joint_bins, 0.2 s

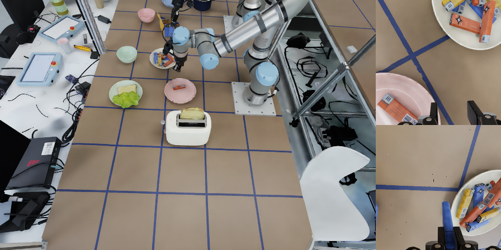R joints 95 -81 118 -145 -70 -182, 536 -105 162, 26 37 -89, -21 92 32, 12. L joints -79 -94 -121 -58 72 38, 468 247 122, 0 -31 -95, -44 -85 28, 38. Camera 456 1138 999, -4 -49 -87, -100 -1 5

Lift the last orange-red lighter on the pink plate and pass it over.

126 127 127 131 124 120 1 128 130 127 129 135 112 111
